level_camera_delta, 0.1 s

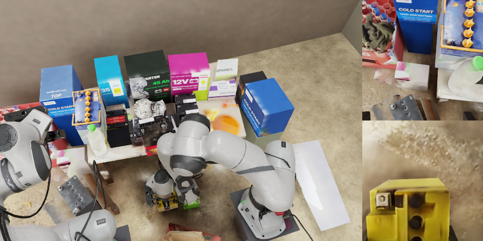R -90 1542 461, -1 100 0, -20 0 98, 68. L -485 928 500, -14 87 46, 96 0 29, 88. Camera 1669, 0 85 53, 100 0 0

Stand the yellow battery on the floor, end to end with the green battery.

R516530498500501499459
